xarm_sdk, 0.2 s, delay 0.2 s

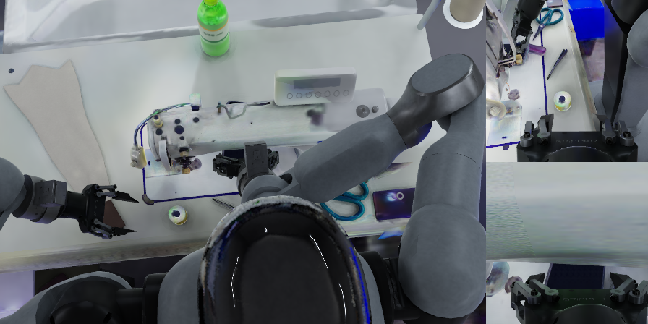R 334 -1 38, 56 9 -82, 4 -100 -8, 94. L 201 231 112, -9 -66 -75, -99 14 0, 58. Camera -5 31 1259, 25 -3 -97, -10 -99 0
right.set_servo_cartesian([334.0, -1.1, 38.3, -174.6, -34.2, -0.7])
right.set_gripper_position(784)
left.set_servo_cartesian([201.3, 231.3, 111.7, -179.8, -41.6, -98.2])
left.set_gripper_position(486)

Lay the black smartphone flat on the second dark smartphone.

right.set_servo_cartesian([311.0, -3.2, 49.3, -169.4, -31.5, 1.4])
right.set_gripper_position(448)
left.set_gripper_position(488)
